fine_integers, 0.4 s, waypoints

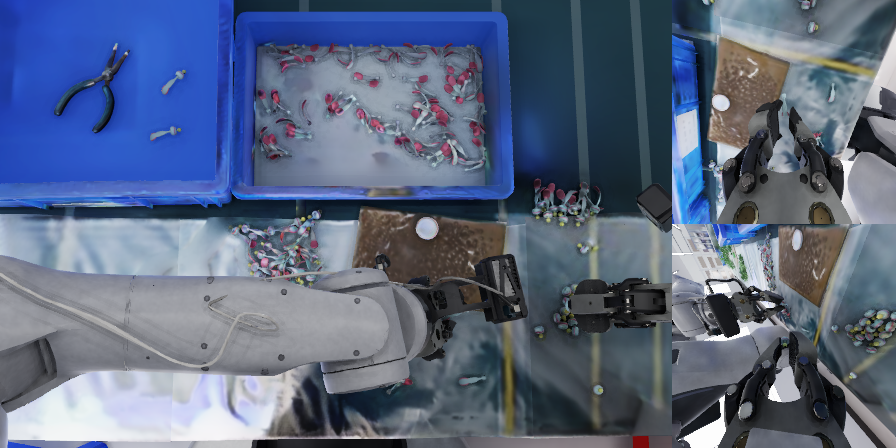R 269 -269 126, 0 86 -51, -1 -51 -86, 10. L 256 -130 60, 8 -46 -89, -98 -21 2, 8. Camera 236 2 898, 16 0 -99, 1 -100 0
26871,-26903,12613,-21014,137,40,954,25616,-12990,6006,21639,-17412,5171,849

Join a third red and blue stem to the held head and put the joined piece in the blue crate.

30103,-14326,15446,-20926,3,4,0,29083,-5963,9823,17358,-15862,8529,0
